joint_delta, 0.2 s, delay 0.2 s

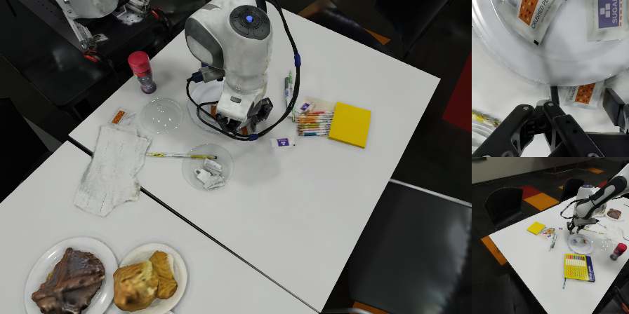R joints -5 42 3 -107 -3 149 26, 624 -25 17, -2 0 -100, 46 89 0, 51. Camera 900 -372 716, -30 35 -89, 75 66 0

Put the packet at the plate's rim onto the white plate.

R504518496512497519504499
